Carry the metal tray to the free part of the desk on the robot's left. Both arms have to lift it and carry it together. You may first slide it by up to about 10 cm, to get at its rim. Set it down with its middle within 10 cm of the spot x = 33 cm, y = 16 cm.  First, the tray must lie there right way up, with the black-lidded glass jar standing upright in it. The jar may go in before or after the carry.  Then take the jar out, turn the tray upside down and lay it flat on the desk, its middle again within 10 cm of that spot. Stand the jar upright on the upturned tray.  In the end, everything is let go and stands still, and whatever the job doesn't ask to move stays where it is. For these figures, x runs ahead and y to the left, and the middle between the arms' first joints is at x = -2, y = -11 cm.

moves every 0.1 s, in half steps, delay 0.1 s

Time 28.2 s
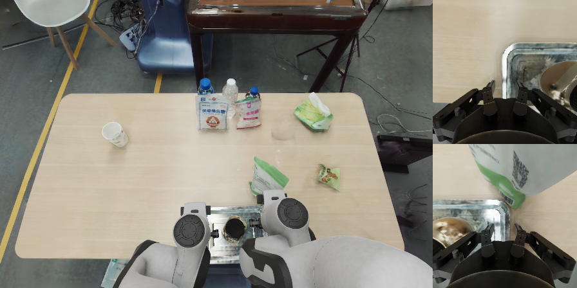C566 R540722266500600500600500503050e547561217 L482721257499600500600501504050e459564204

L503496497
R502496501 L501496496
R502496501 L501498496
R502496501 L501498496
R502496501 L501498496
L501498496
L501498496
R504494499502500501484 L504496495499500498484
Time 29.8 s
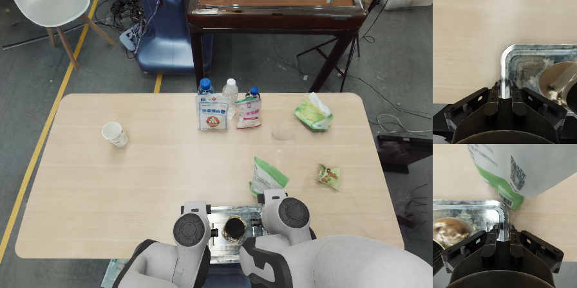C566 R541722267500600500600500504021e547561217 L483721258500600501600500504019e458564204

R502474494500500500479 L500474492500500500481
R500456492 L499456489
R501440490 L500444487
R500450487 L499454483e431474471
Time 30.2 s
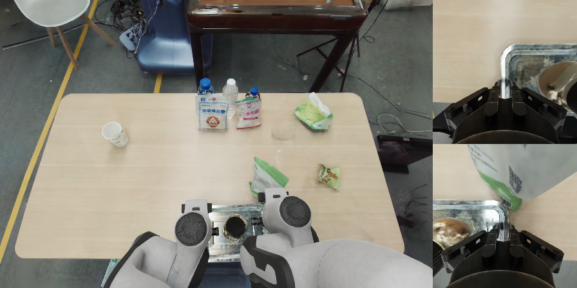C566 R541719268500600501600500503021e548560214 L483718259498600502600502503019e454562203

R501464484 L502468480497498497490e452484473
R503480484 L502480480e472490475
R504490487 L503488482
R503494490 L504494487
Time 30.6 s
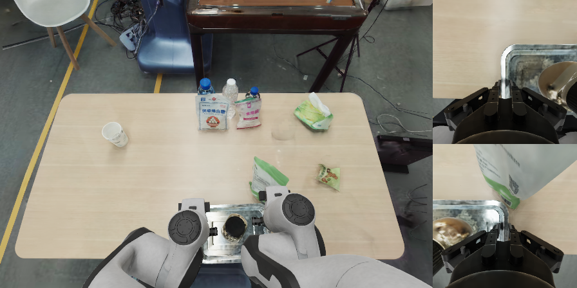C566 R541714267499600499600501504020e549558206 L482713258501600500600499504019e447560201

R503494497 L504498493
R502494499 L503498497
R502496499
R502496499
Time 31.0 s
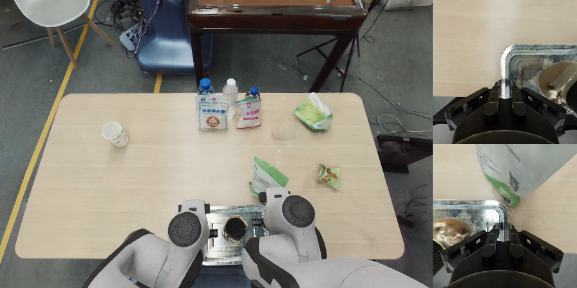C566 R541714266500600500600500504020e549558205 L482713257501600500600499504019e446560200

hold
hold
hold
hold
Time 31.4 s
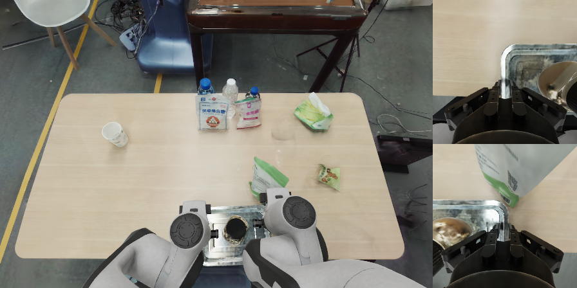C566 R541714266500600500600500504020e549558204 L483713257500600500600500504019e446560200

hold
hold
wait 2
R472488510 L470488510
R448476520 L445476517
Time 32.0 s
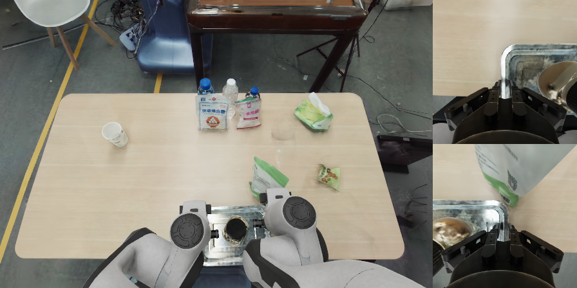C566 R541714266500600500600500504020e549558203 L483713257500600500600500504019e446560199

R446474521 L442476518
R431468528 L429470523
R422468529 L420466524
R434474524 L432472519
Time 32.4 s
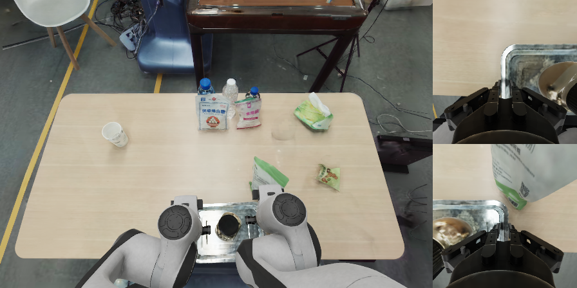C566 R534710269500600501600500504020e549557201 L476710260500600498600500504019e446559194

R426474526 L423472521
R421474527496498501490 L417470521504500499490
R434480520 L431478515
R425480521 L422476516
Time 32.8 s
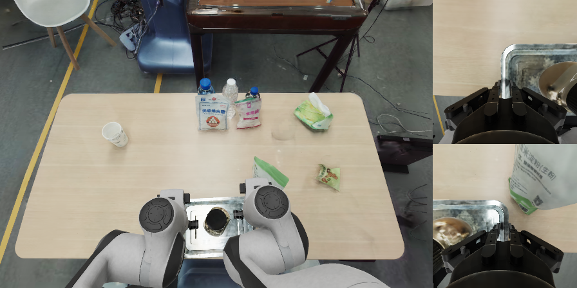C566 R523705273501600502600499505020e547557199 L465705264500600499600500505019e446560186

R418482522495500503490 L416476517e516510455
R430488517493500502490 L428482512e518510461
R419490520493500502490 L416484515
R412494522493498502490 L408484516502500501490
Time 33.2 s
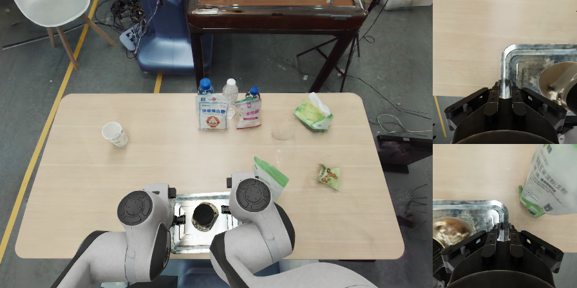C566 R516701276501600503600498505020e546557199 L458702267500600499600500505019e446560183

R421500520493498504490 L417490513
R410506521491498503490 L408492514
R404512521491498503490 L399496516
R413518518489500503490 L409498512
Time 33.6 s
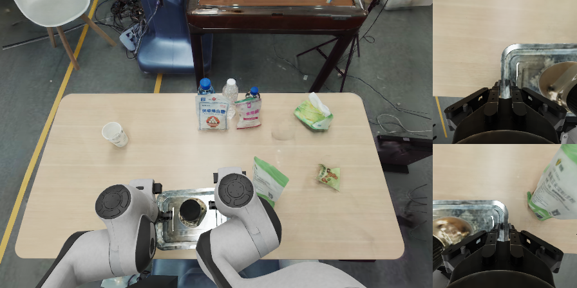C566 R506697279501600505600499506020e544558199 L448699269502600499600498505019e447561182

R404522520489500501490 L400500514
R400526520487498500490 L395502515501500504490
R409528519487498500490 L404504513
R404530520488498498490 L400508514
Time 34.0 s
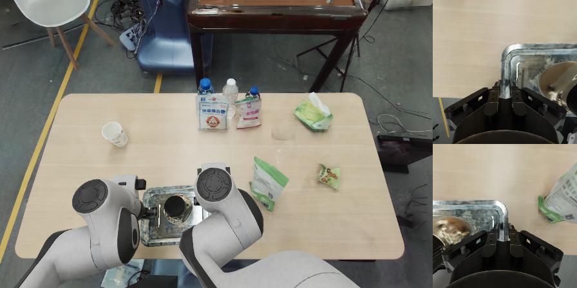C566 R494696282500600505600500506019e541558204 L436698272501600499600499506019e447560184

R402534521490498499490 L399512516502500501490
R411534519490498497490 L408514516
R408538523490498497490 L404520520
R407540526490498497490 L403524523
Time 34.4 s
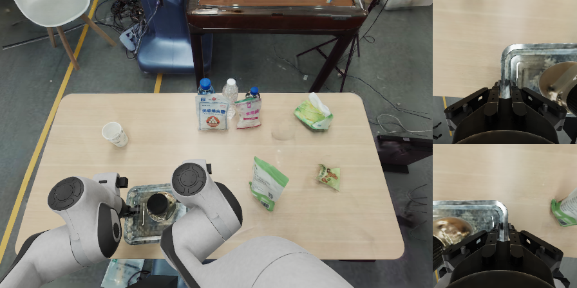C566 R481696284499600504600501507019e537560210 L423697273500600499600500507019e446560187

R419542526490500497490 L413524524e460490580
R417550527490500497490 L411534526502502499490
R415560527490500497490 L408544527
R432558524491500495490 L429542523
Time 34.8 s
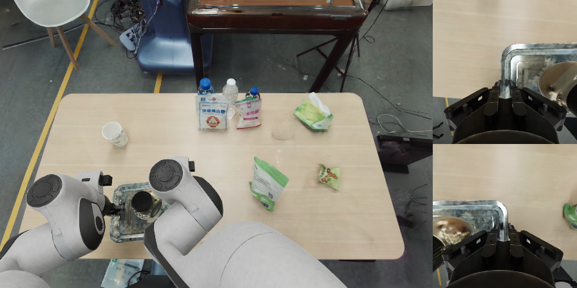C566 R469698286498600504600502507019e533563216 L411699275499600499600501508019e443559194

R435572522491500495490 L429556523
R435582522491500495490 L431566523502502494490
R451574519491500495490 L446558519504504495490
R454586520493498496490 L451570519504502495490
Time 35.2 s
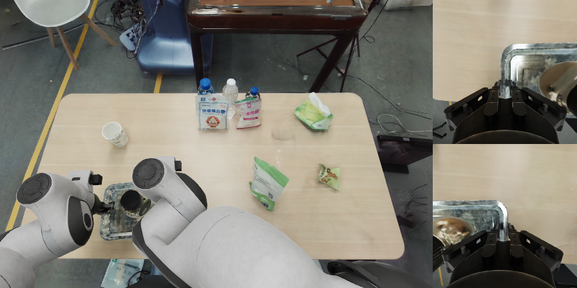C566 R459703287498600503600502507019e527568223 L401704276498600499600502508019e434558204

R458596521493498496490 L454580520504502495490
R471596519495498496490 L467578519506502495490
R485594521495498496490 L480574517507500492490
R496580520495498496490 L493560517508500488490
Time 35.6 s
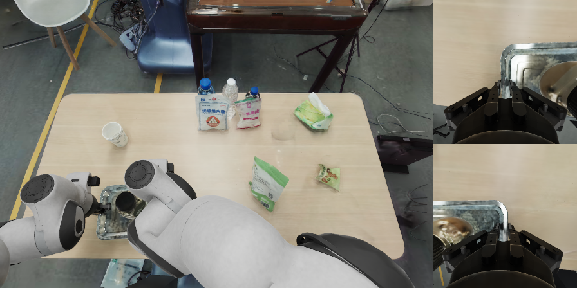C566 R453711288498600502600502507019e522573230 L395713277495600497600505507020e420559213

R501568517495500496490 L497546516505500489490
R504556514 L497530516506502493490
R502548513 L497518516506502495490
R502544513 L498512514505502497490
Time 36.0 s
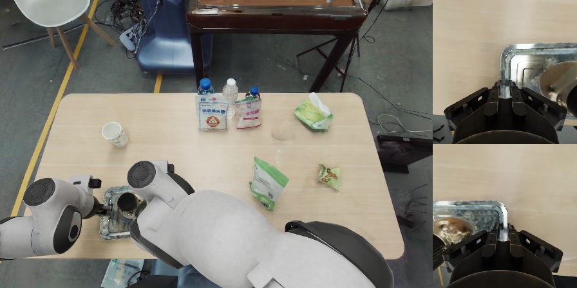C566 R452716288498600501600502507018e520576233 L395719277499600498600501508019e409562218

R503540511 L498508514505502497490
R503540511 L498506512505502497490
R503540511 L498506512506502495490
R503540509497500495526 L498506512506502495525
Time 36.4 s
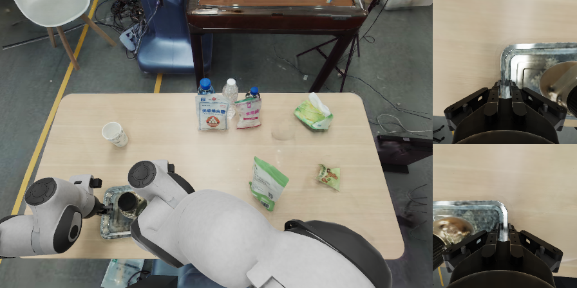C566 R452716289498600501600502507018e520576233 L395719277499600498600502508019e408563219

R504538507497500495526 L497506510505502497525
R503536505497500497526 L498506506503502497525
R498526499496500499517 L499506502501502496518
R492470493498498499505 L503474503501502496506
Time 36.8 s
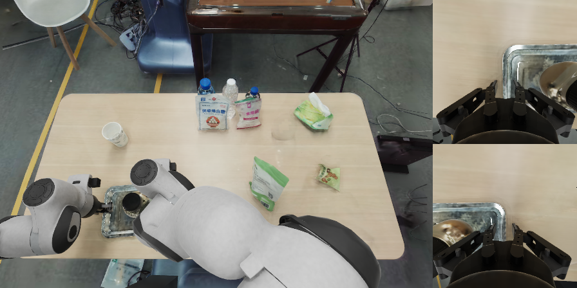C566 R454720291500600501600499507042e518578235 L394719278499600500600501508041e408563219

R488414490 L507442504
R491364489 L496414501
R496332484 L481392488496500505500
R506358481 L477408481495500511500
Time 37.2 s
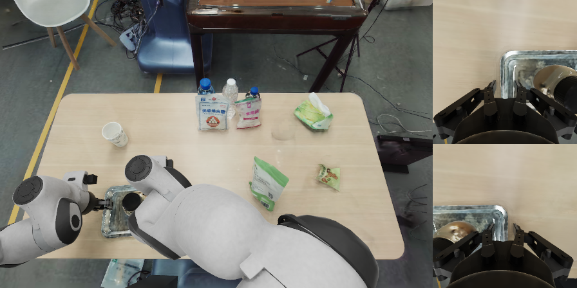C566 R452715293502600501600498507044e519577234 L394714281506600502600494507044e412561216

R498374472 L457406477496500513500
R489394467494498505500 L446408478497498510500
R468428461494498505516 L438416477496498505500
R449450460494498505516 L430420481
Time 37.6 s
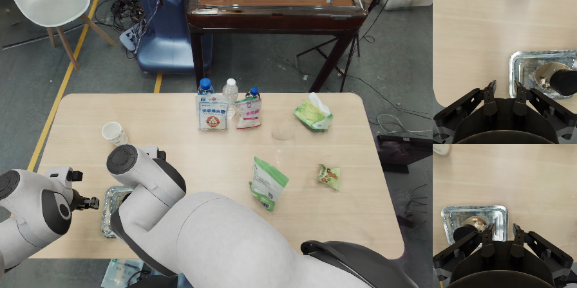C566 R450697293502600503600498507045e523571227 L387702280501600501600499506044e427558209

R439466461494498505515 L434426484
R427478459493500504515 L460448488
R420486461493502504513 L483468489
R420492466493502504512 L503484490
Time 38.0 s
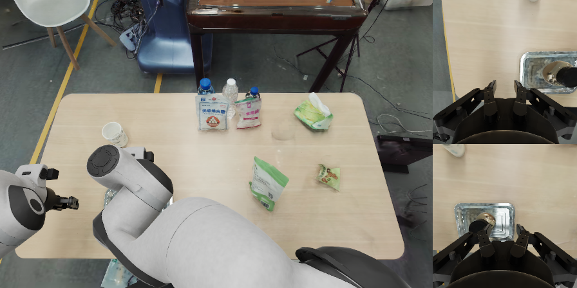C566 R442692290501600503600498508066e522571225 L376693279500600501600500507044e432558205

R442496472493502502500 L514490489
R452496477495500503512 L514490489
R460494480495500503512 L514490489
R464490481496500501511 L512490493
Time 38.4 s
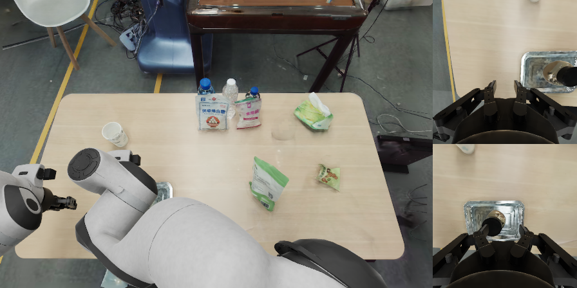C566 R433693288501600502600499508079e518573227 L375693278500600501600499507044e432558205

R466488480 L510490495
R468488480 L509492498
R470488481 L505496497
R474490482 L503500497
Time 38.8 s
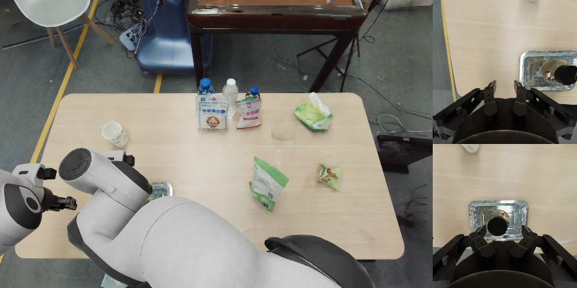C566 R429693287501600501600499507084e516575228 L376691278500600500600500507044e434558204

R476490482 L504504495
R478490483 L504508495
R484490483 L503506497
R488488484
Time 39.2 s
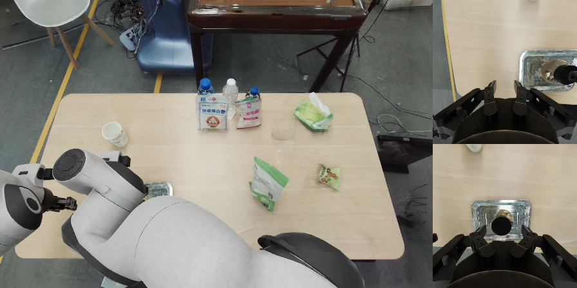C566 R426693287501600500600499507084e514576229 L377691277500600500600500508044e435558204

R492488485
R496488486 L499500504
R496488484 L497500503
R496488484 L497500503
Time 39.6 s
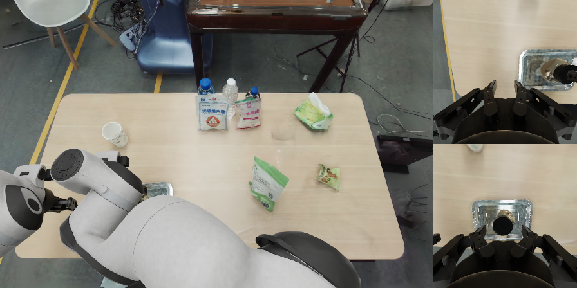C566 R425693286501600500600499507084e514576229 L377692277500600499600500507044e435558204

R498488487 L497500503
R500490492
R505492497
R506492500
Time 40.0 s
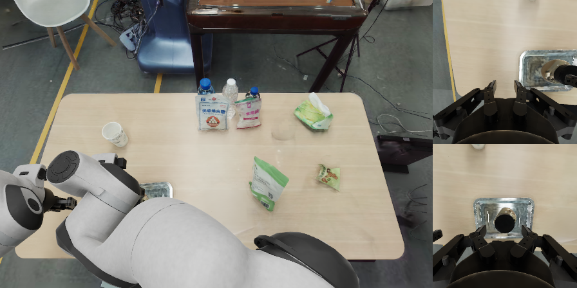C566 R424692285500600500600500508084e514576229 L377691277500600500600500507044e435558204

R508494500
R506494500
R507494498
R506496495
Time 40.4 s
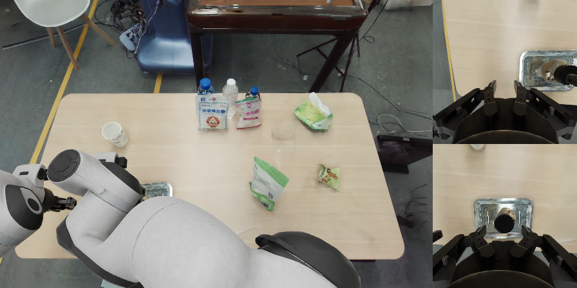C566 R424692285500600499600500507084e514576229 L377691277500600500600500508044e435558204

R504498495
R504500495
R506502495
R505502497
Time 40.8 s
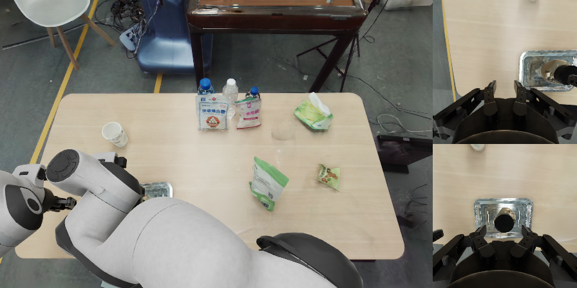C566 R424691285500600500600500507084e515576228 L377691277500600500600500508044e435558204

hold
hold
hold
hold
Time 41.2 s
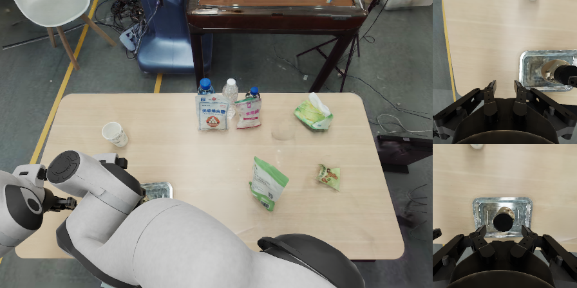C566 R425691284501600500600499508084e515576228 L377691277500600500600500508044e435558204

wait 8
R496532499
R493562496
R491578495
R488582497
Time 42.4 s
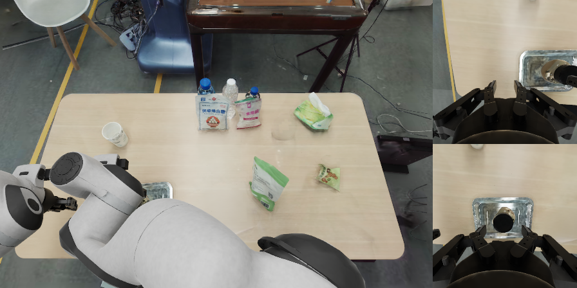C566 R425694284500600500600500508084e514576228 L377691277500600500600500508044e435558204

R487578500
R484560504
R484546506
R484530506
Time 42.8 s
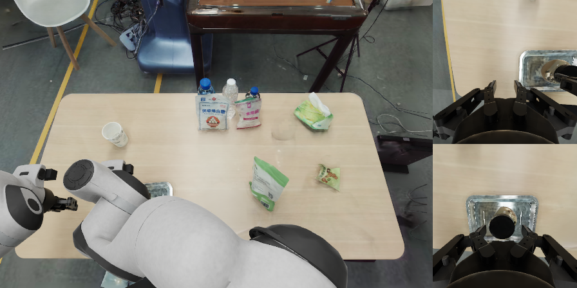C566 R425703283500600499600500509084e512579231 L377692277500600500600500508044e435558204

R484518506
R484514506
R486512506
R486512506502504501460
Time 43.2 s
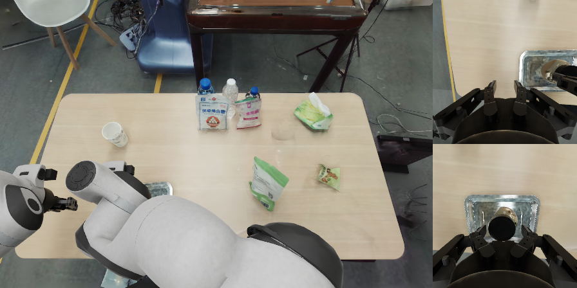C566 R425704283500600499600500509084e512580232 L377692277500600500600500508044e435558204

R486512506502504501460
R486512506502502501460
R488510505501502498460
R493510504499500498460
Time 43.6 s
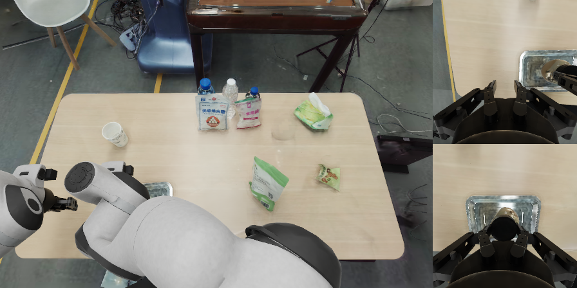C566 R424705283499600500600501508059e511580232 L377692277500600500600500508044e435558204

R495510503498500499460
R499480502498500499460
R502450501
R504430499
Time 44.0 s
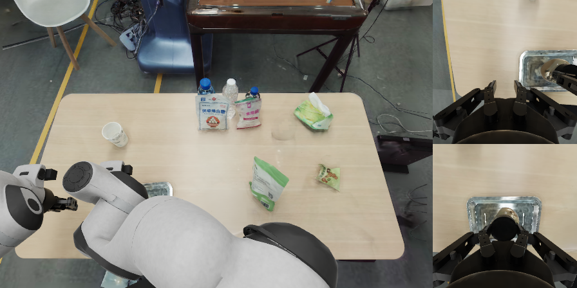C566 R424704284500600501600500508058e511580232 L377692277500600500600500508044e435558204

R530416490
R558408480
R566416474
R590430464
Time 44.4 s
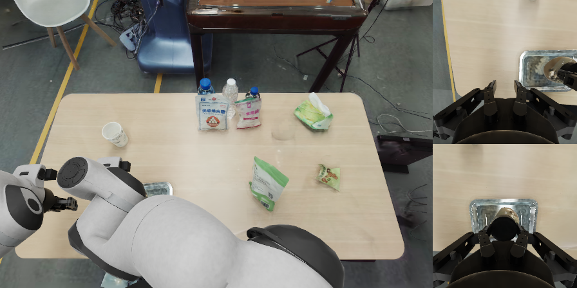C566 R424699286500600502600499507058e513578230 L377692277500600500600500508044e435558204

R605444456
R615454451
R619458450 L529504502
R619460450 L559506505
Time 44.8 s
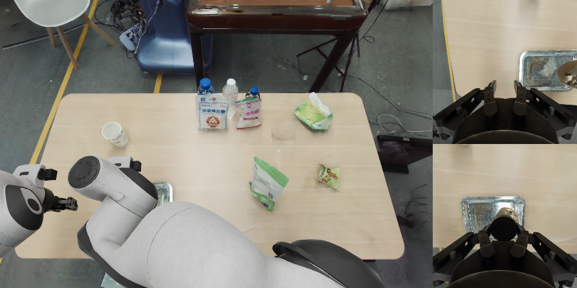C566 R435695283502600501600498507058e519572226 L377692277500600500600500507044e435558204

R617458451 L586510505
R590460458 L577510500
R590462458 L579508492499496502505
R592464458 L578506490501494504505
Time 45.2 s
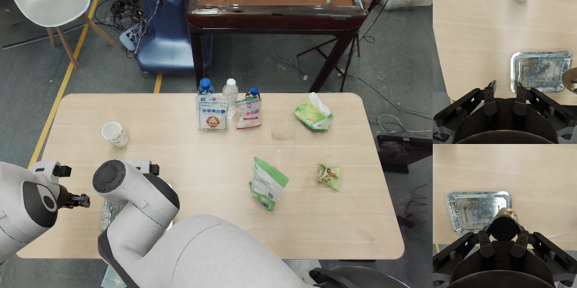C566 R449694280502600500600498507058e526567220 L387693280502600500600498506044e436558203

R602466457 L585504488502494507505
R587468466 L565500486502496507500
R593466467 L568498483502496509500
R597468468 L570498483502496509500
